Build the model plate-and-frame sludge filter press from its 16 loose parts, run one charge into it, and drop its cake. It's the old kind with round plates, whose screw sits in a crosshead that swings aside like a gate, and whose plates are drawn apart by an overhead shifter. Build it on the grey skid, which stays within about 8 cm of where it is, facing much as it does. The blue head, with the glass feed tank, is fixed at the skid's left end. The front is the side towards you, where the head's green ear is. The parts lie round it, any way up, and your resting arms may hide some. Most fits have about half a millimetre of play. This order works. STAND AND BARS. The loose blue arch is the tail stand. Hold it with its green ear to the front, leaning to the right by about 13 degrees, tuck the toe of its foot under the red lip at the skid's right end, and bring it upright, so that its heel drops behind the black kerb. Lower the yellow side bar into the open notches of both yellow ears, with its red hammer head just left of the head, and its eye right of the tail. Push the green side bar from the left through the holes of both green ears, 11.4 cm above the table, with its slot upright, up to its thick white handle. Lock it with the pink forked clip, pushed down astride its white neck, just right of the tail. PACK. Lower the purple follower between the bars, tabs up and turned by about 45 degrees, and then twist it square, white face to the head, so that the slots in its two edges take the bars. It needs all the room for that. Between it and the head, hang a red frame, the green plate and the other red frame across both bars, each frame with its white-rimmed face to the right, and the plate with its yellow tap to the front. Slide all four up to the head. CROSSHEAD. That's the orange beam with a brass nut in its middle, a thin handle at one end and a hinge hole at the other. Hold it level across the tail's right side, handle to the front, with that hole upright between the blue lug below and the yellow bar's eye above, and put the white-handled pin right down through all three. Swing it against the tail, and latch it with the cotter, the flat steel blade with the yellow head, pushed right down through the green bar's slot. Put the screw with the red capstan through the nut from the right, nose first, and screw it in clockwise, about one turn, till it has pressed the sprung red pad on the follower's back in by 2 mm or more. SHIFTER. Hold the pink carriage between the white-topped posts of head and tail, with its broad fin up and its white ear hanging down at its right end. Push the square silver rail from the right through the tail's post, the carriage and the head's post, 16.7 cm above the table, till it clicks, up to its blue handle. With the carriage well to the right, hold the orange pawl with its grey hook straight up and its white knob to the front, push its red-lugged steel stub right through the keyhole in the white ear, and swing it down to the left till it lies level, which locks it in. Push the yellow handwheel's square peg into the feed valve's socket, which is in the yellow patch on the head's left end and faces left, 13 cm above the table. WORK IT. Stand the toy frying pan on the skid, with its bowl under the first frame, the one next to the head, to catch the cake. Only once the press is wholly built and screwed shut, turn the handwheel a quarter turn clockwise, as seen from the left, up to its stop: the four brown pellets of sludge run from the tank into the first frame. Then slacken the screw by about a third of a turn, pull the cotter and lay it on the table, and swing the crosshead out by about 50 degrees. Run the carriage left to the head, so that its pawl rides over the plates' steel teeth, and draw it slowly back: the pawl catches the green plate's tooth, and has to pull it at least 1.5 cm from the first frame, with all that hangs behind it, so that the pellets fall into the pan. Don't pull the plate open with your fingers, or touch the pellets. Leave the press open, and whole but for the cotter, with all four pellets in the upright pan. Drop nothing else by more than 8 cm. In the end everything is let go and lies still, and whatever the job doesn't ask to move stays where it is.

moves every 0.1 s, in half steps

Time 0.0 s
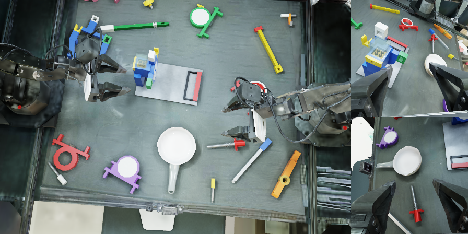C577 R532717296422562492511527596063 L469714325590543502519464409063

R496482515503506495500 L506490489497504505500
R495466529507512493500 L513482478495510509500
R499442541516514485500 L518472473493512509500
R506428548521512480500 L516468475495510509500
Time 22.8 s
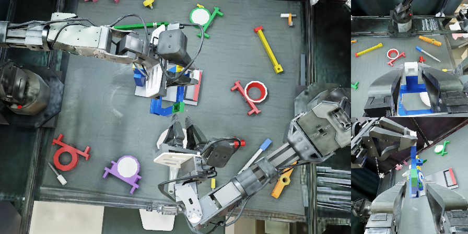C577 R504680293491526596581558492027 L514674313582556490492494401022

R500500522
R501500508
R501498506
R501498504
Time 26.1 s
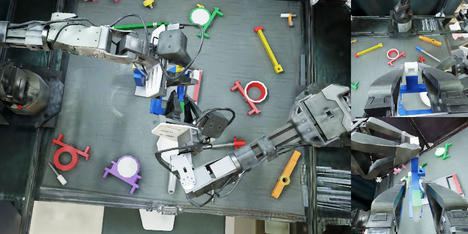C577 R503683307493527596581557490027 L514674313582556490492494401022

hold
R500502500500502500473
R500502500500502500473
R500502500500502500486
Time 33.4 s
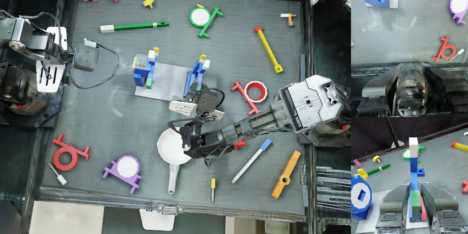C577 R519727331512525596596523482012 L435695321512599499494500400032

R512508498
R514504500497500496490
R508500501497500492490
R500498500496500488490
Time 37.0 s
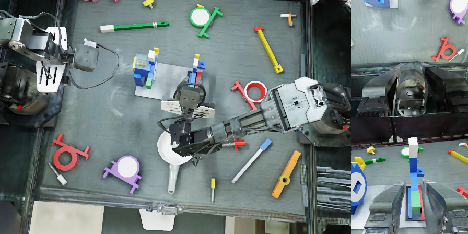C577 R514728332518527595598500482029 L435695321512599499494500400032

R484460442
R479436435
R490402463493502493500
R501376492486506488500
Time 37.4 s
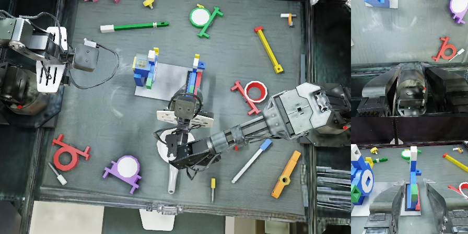C577 R512720323518526595598495482029 L435695321512599499494500400032

R527392550468512479500
R551422599452518469500
R572460628442520465500
R587482632436518466500
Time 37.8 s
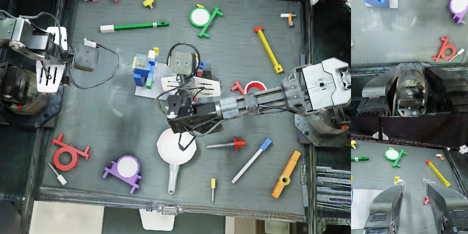C577 R522706339535546582592466481029 L435695321512599499494500400032

R598498616431510473500
R604506604430508479500
R614512591425504488500
R623518581424502494500
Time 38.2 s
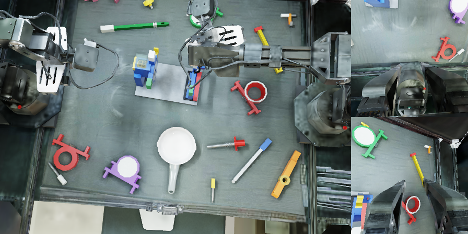C577 R541707358546571554584446499029 L435695321512599499494500400032

R628520564423498511500
R632524549420494521500
R629528533428490540500
R623534522434488552500
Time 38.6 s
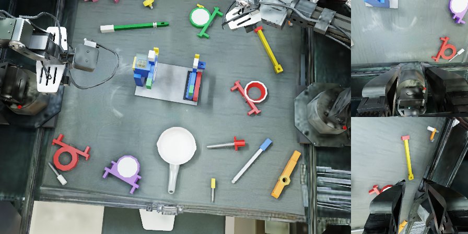C577 R565711367533593517588463529029 L435695321512599499494500400032

R601560510453488560500
R580586505470490566500
R540606499485496545500
R513614496493502521500
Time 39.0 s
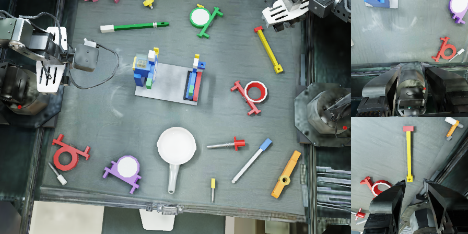C577 R580726369504600502592496538029 L435695321512599499494500400032

R494604491497502509500
R495594493
R497574494
R497560496
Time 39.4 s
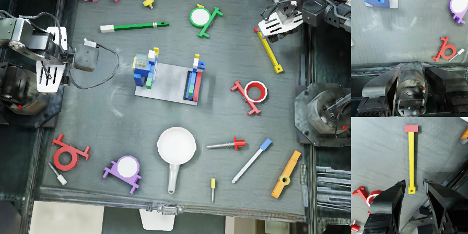C577 R580740368501600502592498538029 L435695321512599499494500400032

R495538497
R495522497
R495512497
R495510497
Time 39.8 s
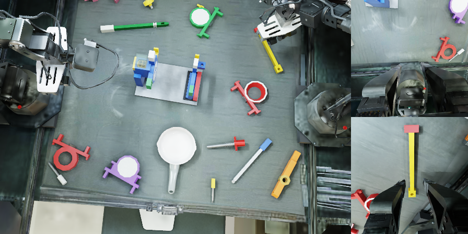C577 R580742368501600502592498538029 L435695321512599499494500400032

R495510497
R496508499
R498504498
hold
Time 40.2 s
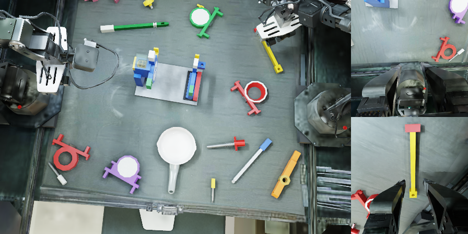C577 R580743367501600501593499538029 L435695321512599499494500400032

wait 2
R500514500500500500496
R500528500
R502540498
R502540498
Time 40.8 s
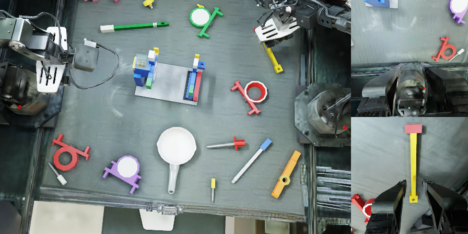C577 R579747367501600500593499538026 L435695321512599499494500400032

R502534500
R500520500
R502518500
R502516500
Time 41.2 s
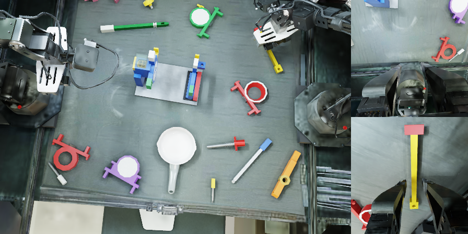C577 R580752367501600500593499538026 L435695321512599499494500400032

R502518500
R502518498
R502512498
R502512498
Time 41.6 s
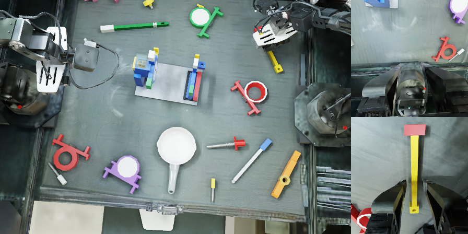C577 R580755367501600500593499538026 L435695321512599499494500400032

R502514498
R500510500
R500506500
hold
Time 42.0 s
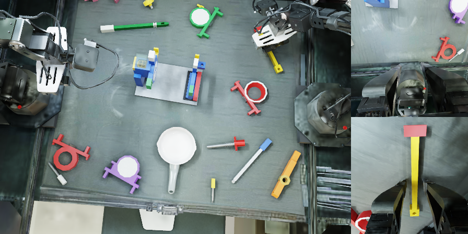C577 R580757367501600500593499538026 L435695321512599499494500400032

hold
hold
hold
R502498500500500498474
R502498500500500498474
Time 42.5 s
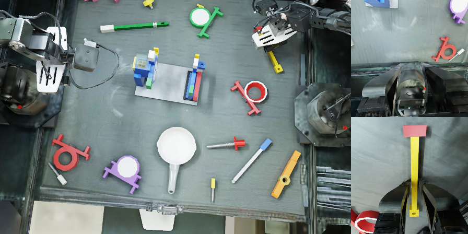C577 R580757367501600500592499538013 L435695321512599499494500400032

R500500498500500498487
R500498500500500500491
R500500498500500500491
R498500500500500500491
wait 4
R500476500
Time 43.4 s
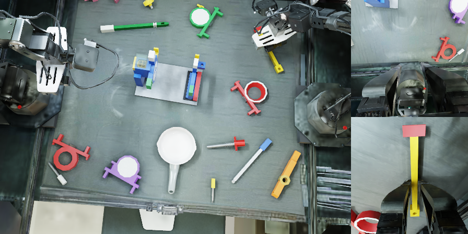C577 R580757367502600500592498538010 L435695321512599499494500400032

R500452502
R474426516500492500491
R447412533502484502491
R408410542500470502491
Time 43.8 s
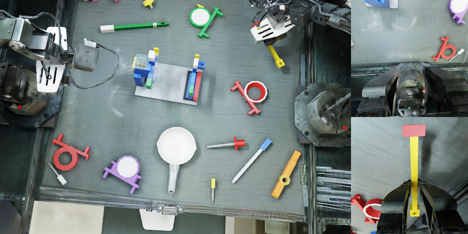C577 R575746369504600498590498544010 L435695321512599499494500400032

R380414544500460500491
R360420535498456500491
R352424526498454500491
R352428510498454500491
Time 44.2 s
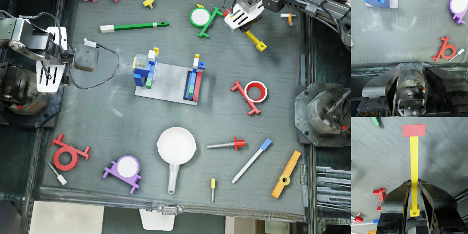C577 R552733374506600497575498566010 L435695321512599499494500400032

R350430498498454500491
R353432480498452500491
R353432468498452500491
R361436446498450500491
